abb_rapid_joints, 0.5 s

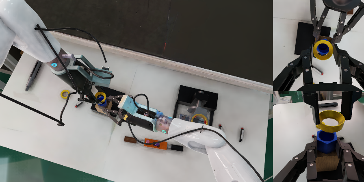R joints 66 -76 -67 42 -41 -45 -19, 455 179 121, 22 91 -35, 97 -23 0, 35. L joints -120 66 116 -33 50 84 -3, 462 187 177, -1 -30 -95, -100 -4 2, 41. Camera 232 5 931, 34 7 -94, 20 -98 0
T_ROB_R: MoveAbsJ [65.9,-75.5,-66.5,42.1,-41.0,-44.7,-18.9], vmax, fine, tool0;
T_ROB_R: g_MoveTo 34.6;
T_ROB_L: MoveAbsJ [-120.5,65.8,115.7,-32.6,49.6,84.1,-3.0], vmax, fine, tool0;
T_ROB_L: g_MoveTo 40.7;

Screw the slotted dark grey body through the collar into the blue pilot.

T_ROB_R: MoveAbsJ [66.0,-75.7,-66.3,41.3,-40.8,-45.4,-19.6], vmax, fine, tool0;
T_ROB_R: g_MoveTo 0.0;
T_ROB_L: g_MoveTo 0.0;
